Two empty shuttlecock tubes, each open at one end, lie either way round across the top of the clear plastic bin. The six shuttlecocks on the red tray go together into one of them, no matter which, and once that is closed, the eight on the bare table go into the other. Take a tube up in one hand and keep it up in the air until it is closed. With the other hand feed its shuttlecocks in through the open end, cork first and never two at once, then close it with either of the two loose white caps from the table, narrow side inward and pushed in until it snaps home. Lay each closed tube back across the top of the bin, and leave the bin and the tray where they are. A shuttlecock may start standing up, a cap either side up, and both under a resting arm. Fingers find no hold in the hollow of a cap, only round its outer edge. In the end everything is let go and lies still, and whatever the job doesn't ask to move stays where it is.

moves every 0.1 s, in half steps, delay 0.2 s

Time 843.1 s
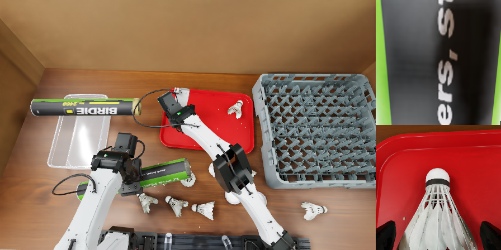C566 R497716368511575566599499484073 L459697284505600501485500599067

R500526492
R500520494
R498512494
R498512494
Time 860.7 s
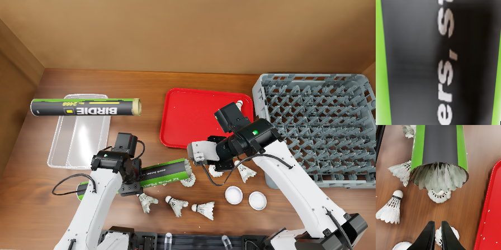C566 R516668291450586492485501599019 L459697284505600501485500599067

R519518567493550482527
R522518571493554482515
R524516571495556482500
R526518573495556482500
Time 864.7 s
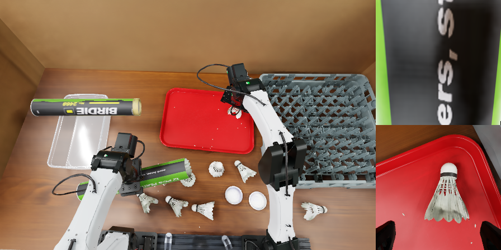C566 R555699365518592536589501454074 L459697284505600501485500599067

R520520493500508492500
R518516493499508490500
R518516493499506490500
R516510495500506492500
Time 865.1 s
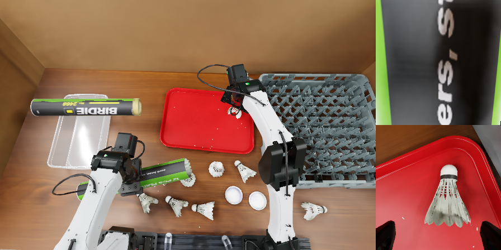C566 R555701365518591536588501453074 L459697284505600501485500599067

R516510493500506492500
R512506495500506494500
R508502498500504496500
R504496500
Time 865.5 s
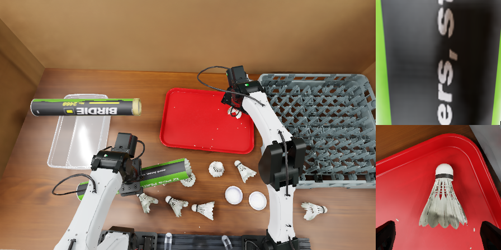C566 R556702365521591536587499452074 L459697284505600501485500599067

hold
hold
hold
hold
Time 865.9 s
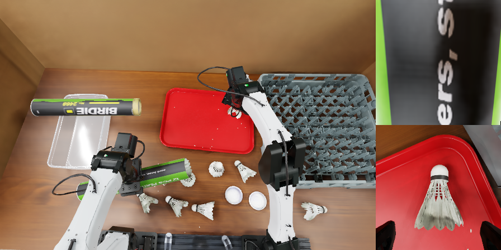C566 R557702364523591535587498450074 L459697284505600501485500599067

R500526500
R500550500500502500500
R502564496
R502544494
R502542496498504500500
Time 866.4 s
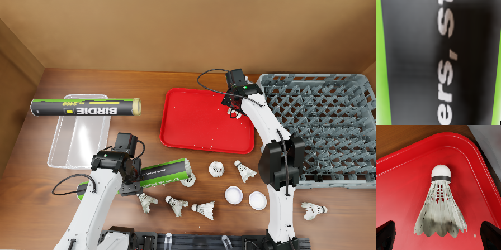C566 R557706365523590536587499450074 L459697284505600501485500599067

R500542498
R500546496
R502546494
R502546494
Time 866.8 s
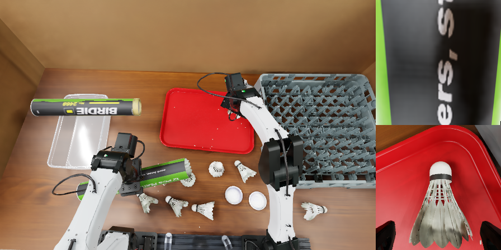C566 R557711365523590537586500449074 L459697284505600501485500599067

R502542494
R500540496
R500540496496502498500
R502540494
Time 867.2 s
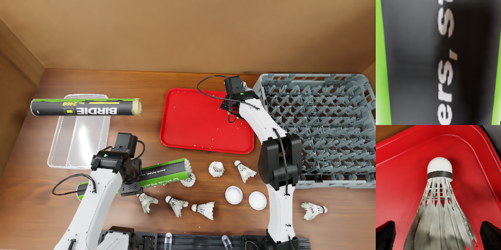C566 R557714365523590537586500448074 L459697284505600501485500599067

R502534494
R500528494
R500522496
R498520496
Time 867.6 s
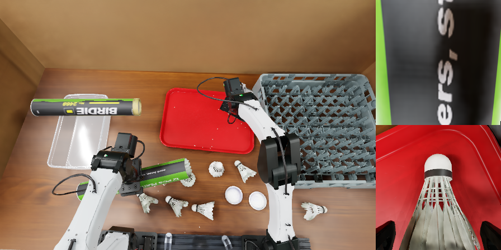C566 R558717365523590537585499447074 L459697284505600501485500599067

R498520496
R498518496
R498512496
R498504498
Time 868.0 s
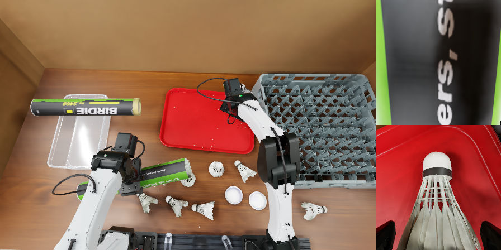C566 R558719364524590535585498447074 L459697284505600501485500599067

hold
hold
hold
R500498500500500500463
R500498500500500500463
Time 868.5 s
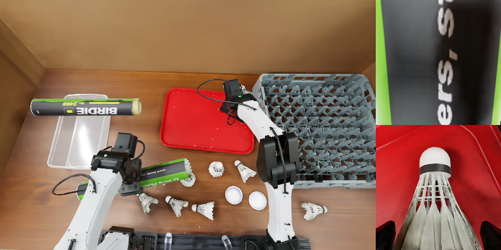C566 R558720364524591535585498447074 L459697284505600501485500599067

R500498502500500500483
hold
hold
hold
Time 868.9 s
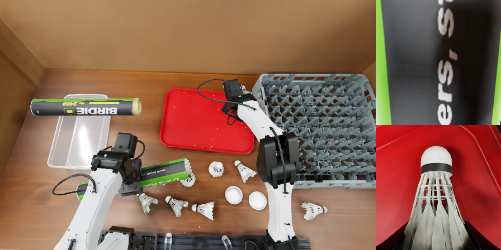C566 R558720364524590535585498447041 L459697284505600501485500599067

R495460510504498502506
R491422520510498503500
R486402507504490502500
R481390489496480500500
R473390481494470500500
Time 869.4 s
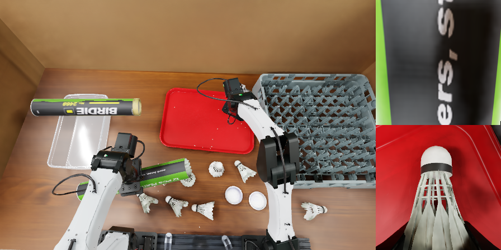C566 R558716363525591532585496447041 L459697284505600501485500599067

R460380492500462504500
R460392504508470508500
R467410512514478507500
R477428513514486507500
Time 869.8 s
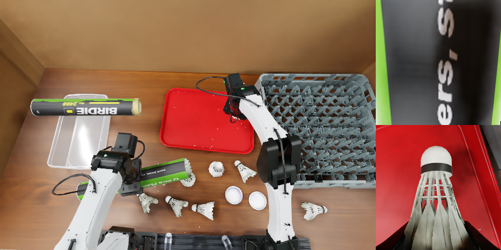C566 R557710358524594525589489457041 L459697284505600501485500599067

R483438511512490505500
R483440511512492505500
R483440511512492505500
R484444509512494505500
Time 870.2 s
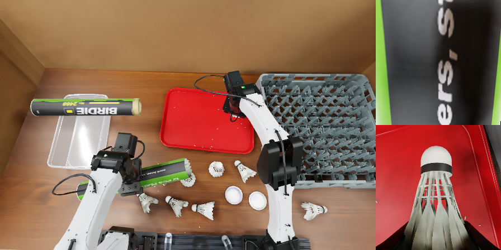C566 R556707359522594527592490461041 L459697284505600501485500599067

R488458507510496503500
R494480502
hold
R500510500
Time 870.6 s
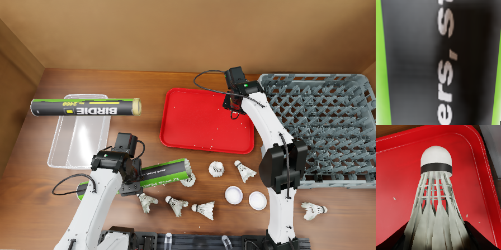C566 R554699360519593533593494463041 L459697284505600501485500599067

R500510500
R500510500
R500510500
R500510500
R502510498
R502510498
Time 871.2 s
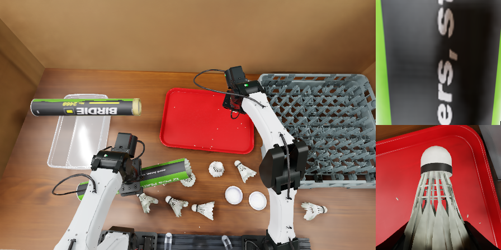C566 R554698360519592533593495463041 L459697284505600501485500599067

R502510498
R502510496
R502510496
R493500482492484498500
R484492469486470497500
R478482455484456497500
R473470451484448497500
R471456449488444499500
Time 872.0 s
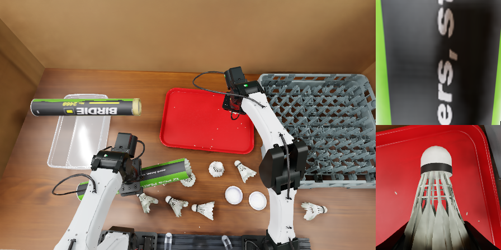C566 R552700357517594530596491473041 L459697284505600501485500599067

R473448449490444499500
R473452447490442499500
R473456445490442499500
R475462443488442501500
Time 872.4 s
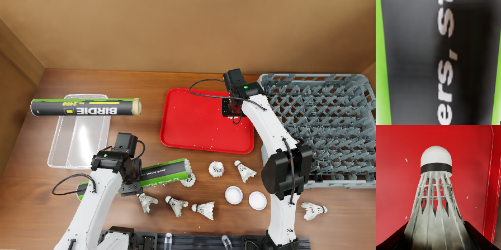C566 R549695349510596527599489500041 L459697284505600501485500599067

R477462441488442501500
R477460443490442503500
R475460441492442502500
R475460439492440504500
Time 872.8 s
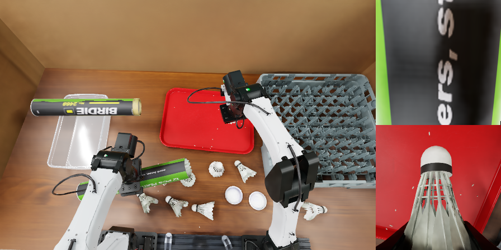C566 R546691341505597522595489528041 L459697284505600501485500599067

R477462437492440504500
R477464437492440504500
R477466437494440504500
R477466435494440506500
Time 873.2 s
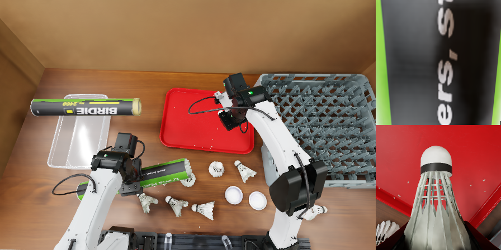C566 R543687334499598518586491551041 L459697284505600501485500599067

R479466435494440506500
R481466433494440508500
R481468433494440508500
R480468431497440510500
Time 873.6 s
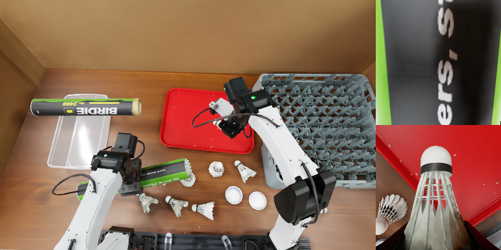C566 R541682324492599513565495576041 L459697284505600501485500599067

R480470431497440510500
R482470429497440512500
R482470429497440512500
R484472429499442514500
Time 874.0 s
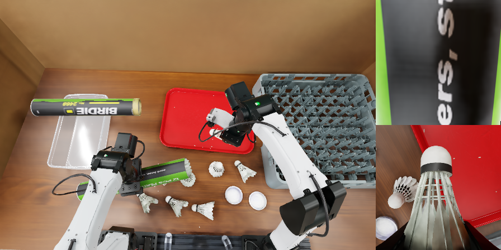C566 R539678316487599509544498590041 L459697284505600501485500599067

R482472429499442514500
R484472427499442514500
R484474427499440516500
R466484428499444516500
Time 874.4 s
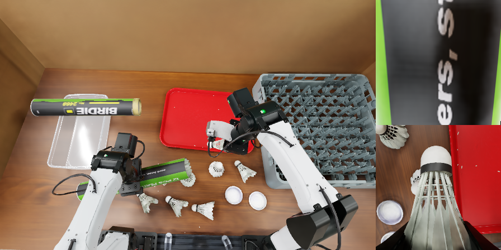C566 R538675307481598504518500598041 L459697284505600501485500599067

R448490431499448516500
R427504442499464512500
R420514458496480508500
R420518470496494506500
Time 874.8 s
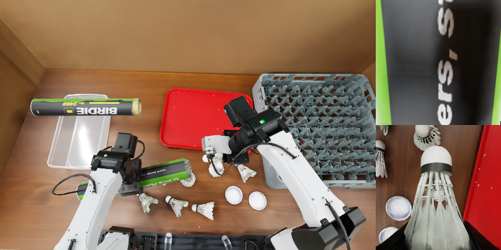C566 R531673296475597497488500599041 L459697284505600501485500599067

R443518477492502504500
R453526482490506501500
R459530486488508499500
R459530486488508499500
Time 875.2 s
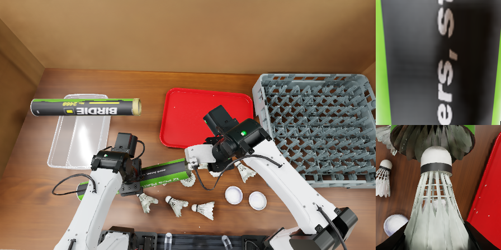C566 R520673293472596499482496598041 L459697284505600501485500599067

R465526488490506499500
R472520491492506498500
R478518493492506498500
R480516495494506498500
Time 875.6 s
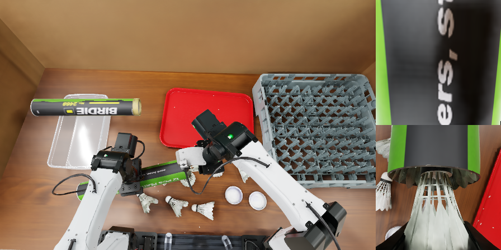C566 R513677291473596497482498598041 L459697284505600501485500599067

R480514497496506500500
R480512497496504500500
R482514497494504498500
R486514499494504496500
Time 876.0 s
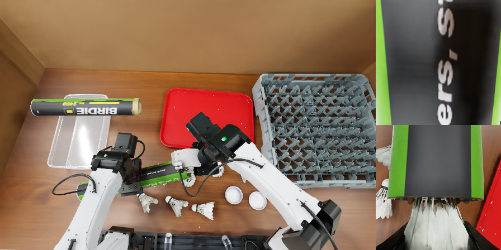C566 R510677290472596497483498599041 L459697284505600501485500599067

R490512501496504498500
R492506500
R494506500
R494506500
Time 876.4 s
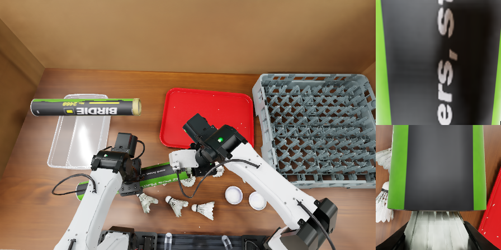C566 R509678290473596497484499599041 L458697284505600501485500599067

R494506500
R494506500
R496506502
R496504500
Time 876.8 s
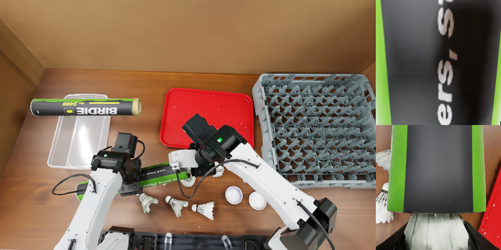C566 R509679290473596496485499599041 L458697284504600501485500599067

L504498500
L504498500
L506498502
L506498502
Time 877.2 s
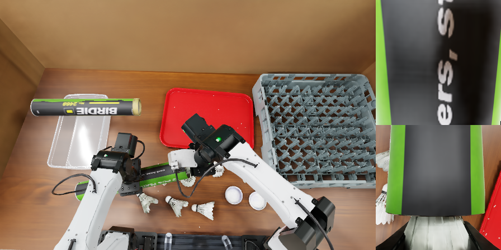C566 R509679290473596496485500599041 L458697284503600501485500599067

L506498502
R500500500500500500540 L504498502
R500500500500500500540 L504498502
R502496500500500500523
R502492502 L492500502
R514466503500500506500 L488500503500498506490
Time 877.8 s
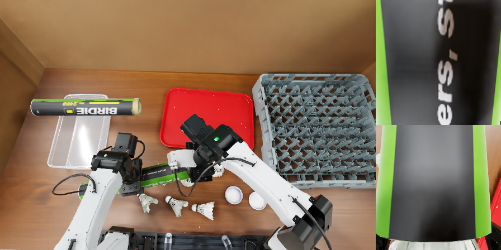C566 R508680290474596495485501599081 L460697283508600500485501599067

R526440505501500512500 L488500503500498506490
R542426508499498518500 L492500502
R557418513501498524500 L492500502
R540432508505496522500 L494500502
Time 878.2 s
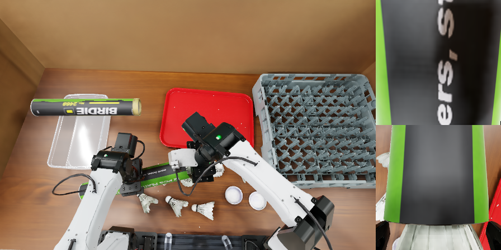C566 R511676290472596492486504599084 L460697284508600500485501599067

R518450501507494518500 L496500502
R506470496507494512500
R506478496504496508500
R508478494504498506500
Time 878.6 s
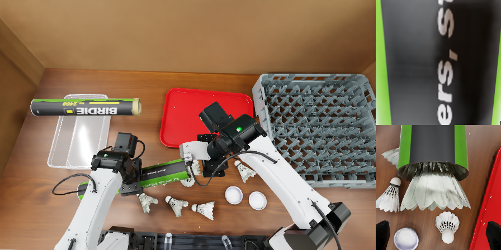C566 R515671292466594493486503599084 L459697284506600501485500599067

R510478495504498506500
R510482497
R506490500
R504498498
